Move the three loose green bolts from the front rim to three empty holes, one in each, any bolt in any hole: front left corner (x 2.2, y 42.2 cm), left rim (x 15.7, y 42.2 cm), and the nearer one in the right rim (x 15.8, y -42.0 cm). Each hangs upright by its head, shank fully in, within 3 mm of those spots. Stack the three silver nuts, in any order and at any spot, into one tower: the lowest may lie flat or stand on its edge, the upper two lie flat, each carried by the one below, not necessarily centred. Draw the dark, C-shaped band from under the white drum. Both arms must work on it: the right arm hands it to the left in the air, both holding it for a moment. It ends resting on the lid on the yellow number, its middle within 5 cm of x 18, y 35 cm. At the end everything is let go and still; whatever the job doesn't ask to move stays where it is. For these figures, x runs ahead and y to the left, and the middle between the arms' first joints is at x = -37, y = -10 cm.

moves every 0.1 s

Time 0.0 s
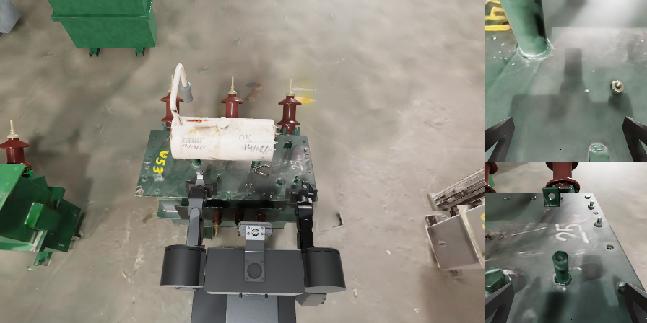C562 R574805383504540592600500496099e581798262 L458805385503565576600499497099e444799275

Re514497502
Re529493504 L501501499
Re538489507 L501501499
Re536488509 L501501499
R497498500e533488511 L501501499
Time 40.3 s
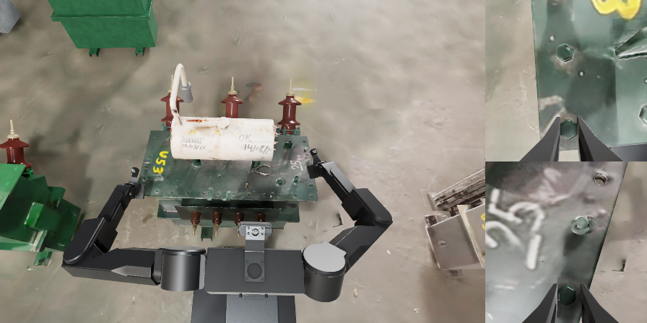C562 R593817406484592536595504532020e629741323 L382810375503590542599502490015e373729287

hold
hold
R501501499499500500492
R501502499499500500492
R500501500500500500495
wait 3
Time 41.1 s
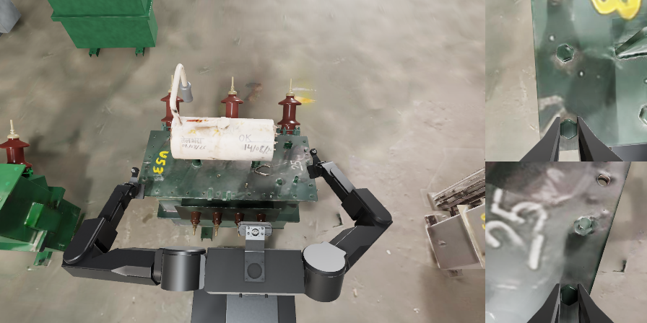C562 R593817406483592536594505532015e629741323 L382810375503590542599502490015e373729287

R501501500500500500485 L500500500500500500528
L500500500500500500528
L500500500500500500522
hold
hold
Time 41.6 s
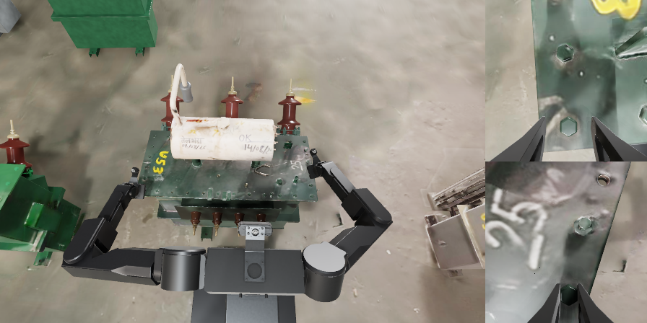C562 R593817406483592536594504532015e629741323 L382810375503590542599502490041e373729287

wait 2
R501493501
R502485503
R500483504
R499483506
R499484505
R500484505
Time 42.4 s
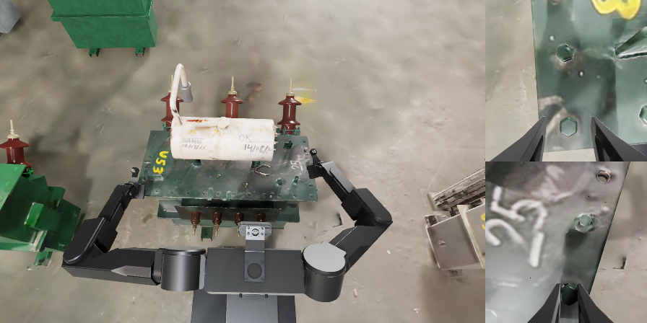C562 R593817405484592535595504531015e629741323 L382810375503590542599502490041e373729287

R500485505
R500485505
R500485505
R500485505
R500485505
R500485505
R500489504 L500489502
R499492503 L500478504
R499494503 L500464506
R499496503 L500451508
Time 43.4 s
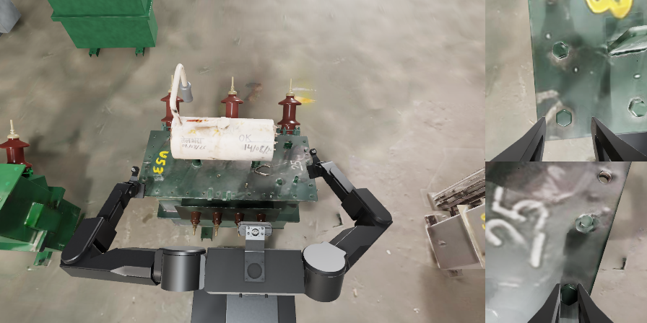C562 R593817405484592535595504532015e629741323 L383805374503592539599501490041e372727286

R499497502 L512457509499497494482
R500497501 L528471509495496487482
R500497501 L539482510494496483491
R500497501 L543488509493495481500
R500497501 L541487510493496482500
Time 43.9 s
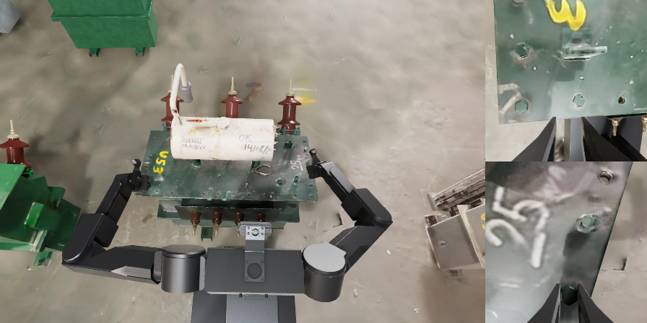C562 R592817405484592535595504532015e629741323 L396797374522594525597477502022e373728289

R500497501 L538485510493495482500
R500497501 L538485510493495482500
R500497501 L538487508492495482500e508520513
R500498501 L539487509492494482500
R500498501 L540487509492494481500
